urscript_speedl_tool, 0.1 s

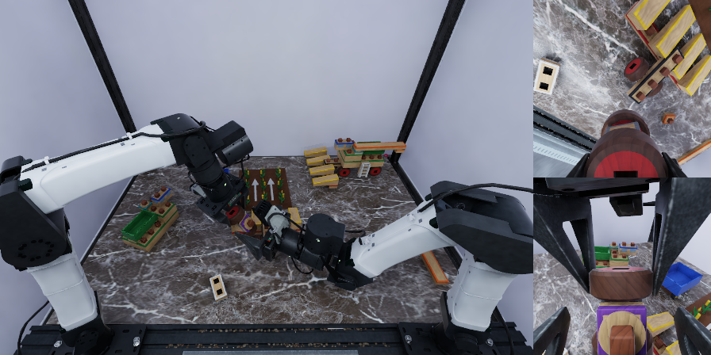R -50 457 373, -87 -4 48, 48 -14 86, 75. L -84 447 389, 24 97 11, 59 -23 77, 51. Camera 660, -1 65 76, 100 1 0

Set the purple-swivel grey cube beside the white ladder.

speedl(in_tool([-0.004, 0.003, -0.001, -0.03, -0.01, 0.00]), a=5) # right
rq_move(52) # right
speedl(in_tool([0.000, 0.000, 0.000, 0.00, 0.00, 0.00]), a=5) # left
rq_move(227) # left
